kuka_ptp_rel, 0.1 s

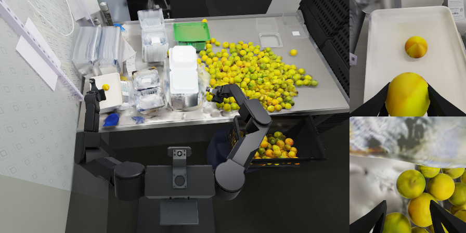R joints -77 37 87 -51 -45 51 31, 608 -260 291, 33 28 -90, 93 -26 25, 57. L joints 40 -47 -17 75 48 9 -62, 576 492 378, 70 10 -71, 16 -99 2, 42. Camera -123 24 1403, 46 -1 -89, 0 -100 1

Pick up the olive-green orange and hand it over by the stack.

R: PTP_REL {A1 -0.02, A2 0.00, A3 0.04, A4 -0.01, A5 0.04, A6 0.00, A7 -0.10}
R: GRIP(56.4)
L: PTP_REL {A1 0.03, A2 0.01, A3 -0.06, A4 0.00, A5 0.02, A6 0.03, A7 0.03}
L: GRIP(37.0)
